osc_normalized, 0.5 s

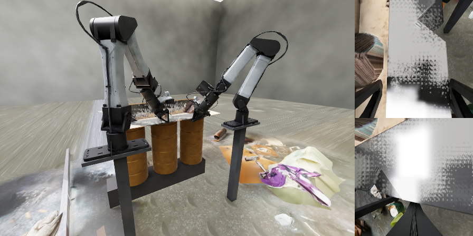R 173 -115 1, 39 46 -80, 1 -87 -50, 0. L 232 46 24, 11 -53 -84, -99 0 -12, 98. Camera -483 332 238, 85 -45 -28, -46 -89 -1

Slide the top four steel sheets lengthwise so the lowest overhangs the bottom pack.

[0.003, 0.000, -0.002, 0.000, 0.000, 0.000, 1.00, -0.003, -0.001, 0.002, 0.000, 0.000, 0.000, -1.00]
